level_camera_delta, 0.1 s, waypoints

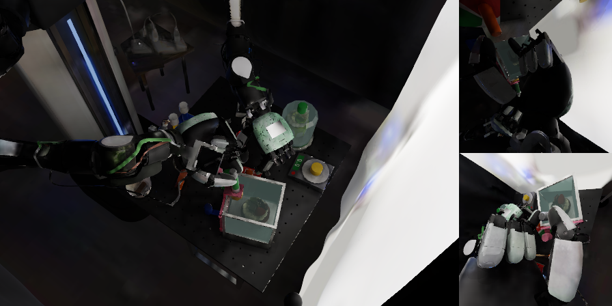R 10 668 332, 44 82 -37, -44 -16 -88, 14, tips 42 93 66, 44 52 71, 24 75 5, 38 75 -8, 53 71 -22. L 56 832 441, -50 71 -50, 71 -1 -71, 30, tips 22 -101 76, 22 -44 77, 16 -73 12, 32 -74 0, 49 -73 -10. Camera 902, 0 87 50, 100 0 0

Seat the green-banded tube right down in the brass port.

R503499495510499505486t500500500 L500501501500500500497t500500500i500501500m500500500
